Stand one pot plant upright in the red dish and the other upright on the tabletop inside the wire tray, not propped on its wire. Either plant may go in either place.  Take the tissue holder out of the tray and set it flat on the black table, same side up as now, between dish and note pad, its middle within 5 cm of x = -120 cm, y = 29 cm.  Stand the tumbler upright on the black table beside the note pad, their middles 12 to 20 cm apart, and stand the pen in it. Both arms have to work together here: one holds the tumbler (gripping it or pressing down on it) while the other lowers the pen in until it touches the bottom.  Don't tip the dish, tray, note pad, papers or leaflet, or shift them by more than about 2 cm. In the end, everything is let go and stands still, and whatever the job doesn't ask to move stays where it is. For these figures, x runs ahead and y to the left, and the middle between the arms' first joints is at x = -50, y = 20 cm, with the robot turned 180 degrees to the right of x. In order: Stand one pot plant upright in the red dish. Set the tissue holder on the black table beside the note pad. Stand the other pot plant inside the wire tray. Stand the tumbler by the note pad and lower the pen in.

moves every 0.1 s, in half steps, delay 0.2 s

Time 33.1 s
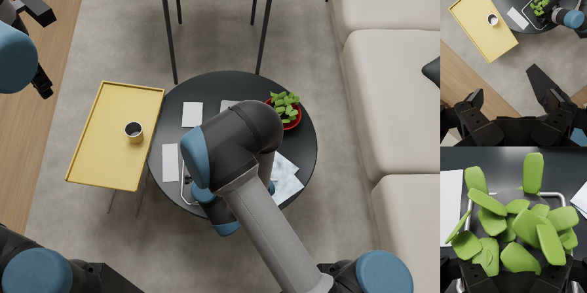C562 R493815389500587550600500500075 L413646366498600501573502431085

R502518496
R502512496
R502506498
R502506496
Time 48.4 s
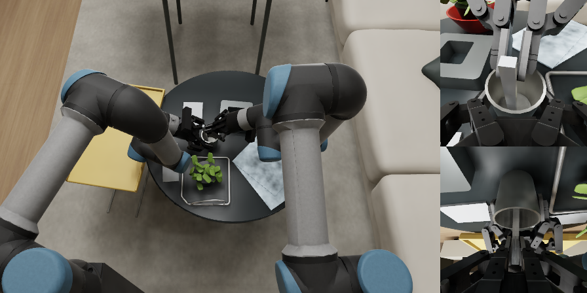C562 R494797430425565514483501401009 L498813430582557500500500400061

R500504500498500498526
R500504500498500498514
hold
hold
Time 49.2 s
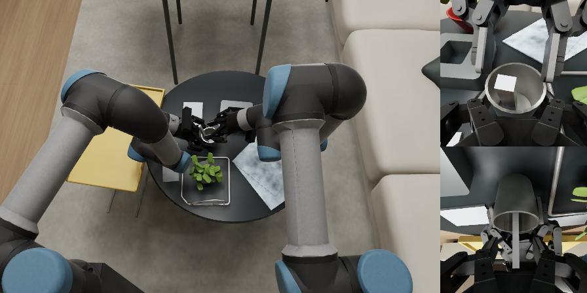C562 R495799429426566513483499401047 L498813429582557500500500400061

R548448495 L500500500500500502518
R556414493 L500498502500500500505
R558390493 L502494502
R554376493 L488484502
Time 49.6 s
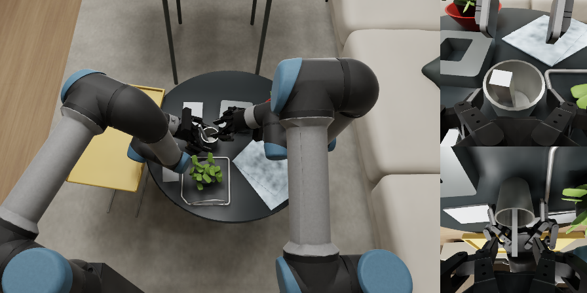C562 R503791428426566512483499401047 L498814429581558500500499400085

R548384495 L472474503
R534414497 L450456505
R526436499 L438446507
R512468500 L428416506
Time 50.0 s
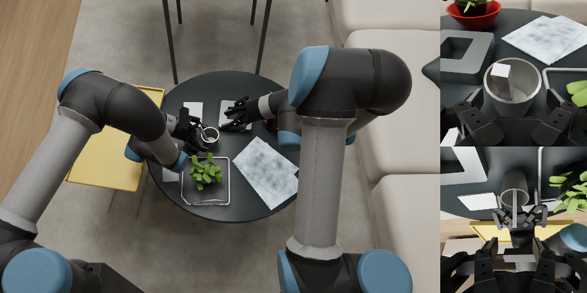C562 R512771426426566512483499401047 L493812429582558500500499400085

R506482502 L426394506
R500494502 L430372506
R500496502 L438370507
R500496502 L456394507
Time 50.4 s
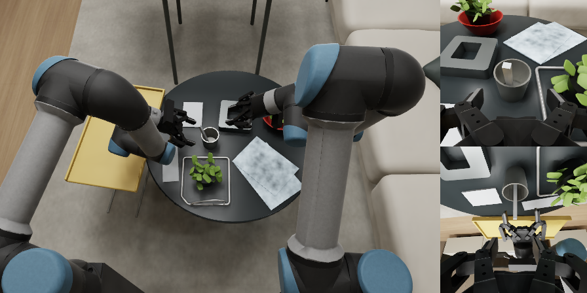C562 R513767426426566512483499401047 L480797429582558499500498400085

R500496502 L468422507
R500496502 L486460506
R500496502 L494476506
R500496502 L500490504
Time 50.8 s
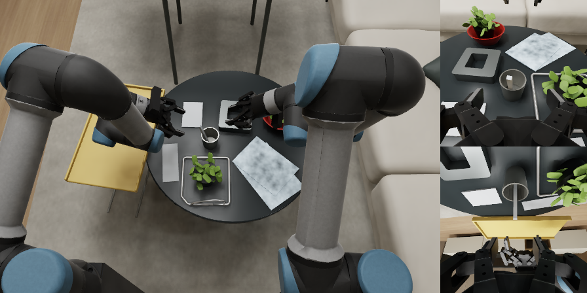C562 R513767426426566512483499401047 L473783429582558500500499400085

L502490504
L502490504
L502490504
L502490504
L502490504
L500492504
L500494502
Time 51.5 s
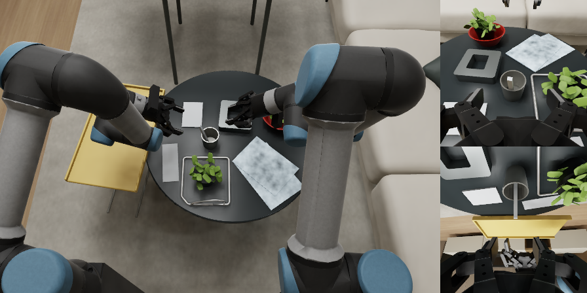C562 R513767426426566513483500401047 L474782429582558500500499400085

L500496502
hold
hold
hold
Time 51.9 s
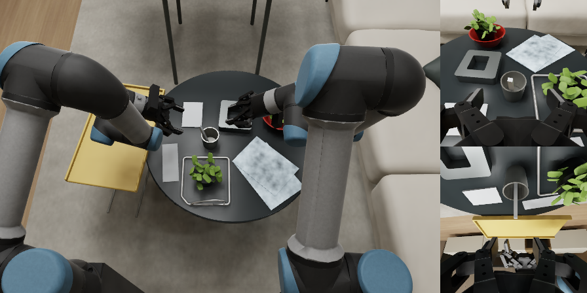C562 R513767426426566513483500401047 L473782429582557500500499400085

hold
hold
hold
hold
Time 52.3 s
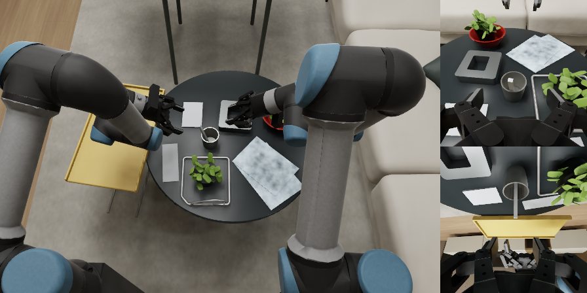C562 R513767426426566513483500401047 L474781429582557500500499400085

hold
hold
hold
hold
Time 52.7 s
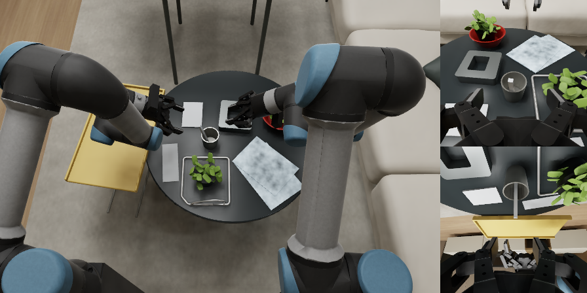C562 R513767426426566513483500401047 L474781429582557500500499400085

hold
hold
hold
hold
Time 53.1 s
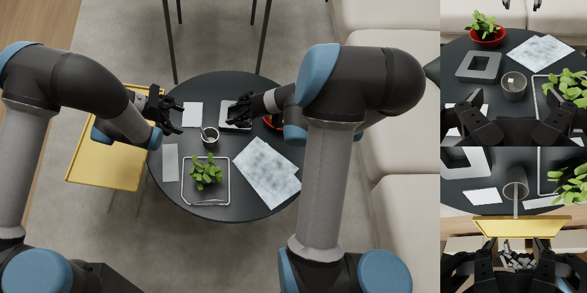C562 R513767426426566513483500401047 L474781429582557500500499400085

done
